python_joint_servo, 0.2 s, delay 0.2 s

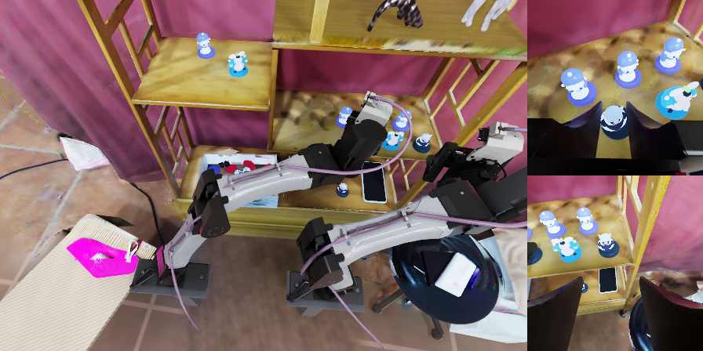R joints -73 66 83 -46 -63 -25, 212 -433 385, 97 -12 -21, -13 -99 -1, 71. L joints -68 123 125 -15 -45 -7, 334 -270 334, 92 -36 -16, -37 -93 -4, 31. Camera -196 -47 900, 54 3 -84, 8 -100 1
right.servo_j([-1.274, 1.149, 1.452, -0.799, -1.101, -0.436])
right.gripper.move(0.071)
left.servo_j([-1.179, 2.143, 2.188, -0.269, -0.786, -0.126])
left.gripper.move(0.031)

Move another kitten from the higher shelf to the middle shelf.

right.gripper.move(0.072)
left.servo_j([-1.191, 2.153, 2.174, -0.251, -0.808, -0.144])
left.gripper.move(0.014)
